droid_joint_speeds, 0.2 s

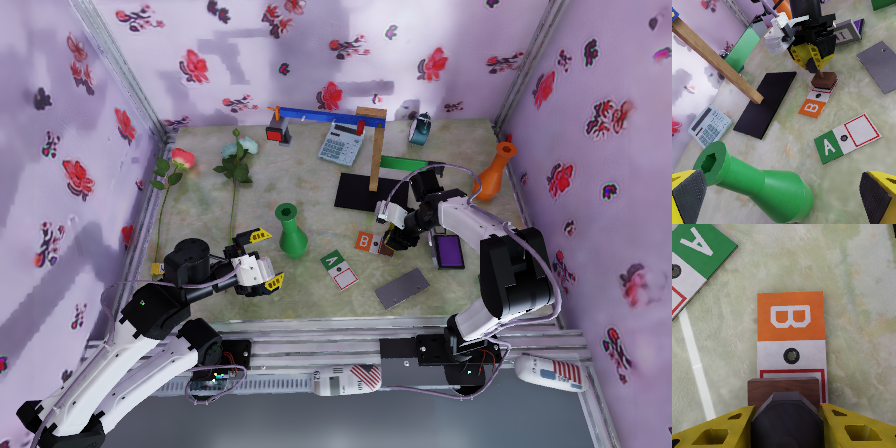R joints 14 87 53 -39 -27 -55, 283 -161 73, 14 50 -86, 96 -30 -2, 30. L joints -41 26 35 -31 16 41, 151 121 240, 51 -78 -37, -80 -27 -54, 79. Camera -188 -22 942, 51 1 -86, -2 -100 -2

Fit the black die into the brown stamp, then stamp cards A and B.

[-0.01, -0.19, 0.37, -0.41, -0.07, 0.01, 0.80, 0.00, 0.00, 0.00, 0.00, 0.00, 0.00, 0.14]
